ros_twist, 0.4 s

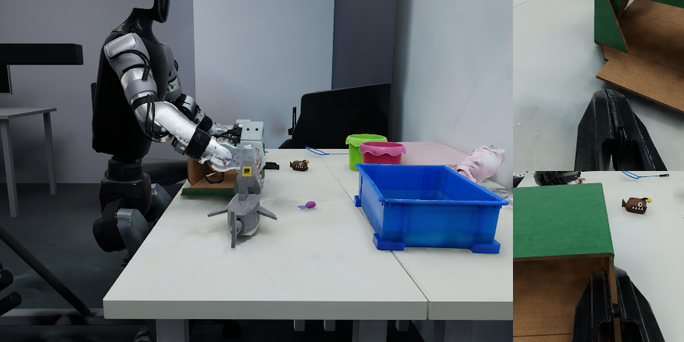R 285 -50 67, 14 97 -22, 99 -14 1, 2. L 254 157 35, 33 -89 -30, -94 -35 -1, 0. Camera 307 -1138 272, -2 98 -20, 100 2 0

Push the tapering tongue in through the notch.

right_twist: {linear: {x: -0.002, y: 0.001, z: 0.006}, angular: {x: 0.00, y: 0.00, z: 0.00}}
right_gripper: {position: 0.000}
left_twist: {linear: {x: -0.011, y: -0.058, z: -0.011}, angular: {x: 0.00, y: 0.00, z: -0.01}}
left_gripper: {position: 0.000}
